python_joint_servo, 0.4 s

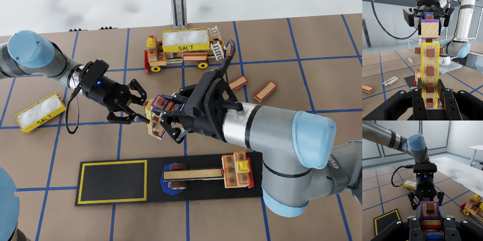R joints 102 -96 130 -179 -48 -27, 434 34 348, 45 78 -43, 87 -50 1, 32. L joints -83 -116 -89 -137 38 -195, 461 82 247, -47 -86 -18, -88 48 0, 32. Camera 197 -27 807, 40 4 -92, -3 -100 -6
right.servo_j([1.772, -1.673, 2.266, -3.125, -0.833, -0.463])
right.gripper.move(0.032)
left.servo_j([-1.441, -2.033, -1.551, -2.386, 0.658, -3.401])
left.gripper.move(0.032)

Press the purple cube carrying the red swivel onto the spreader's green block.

right.servo_j([1.774, -1.662, 2.272, -3.143, -0.834, -0.461])
right.gripper.move(0.000)
left.servo_j([-1.441, -2.033, -1.551, -2.386, 0.659, -3.401])
left.gripper.move(0.000)
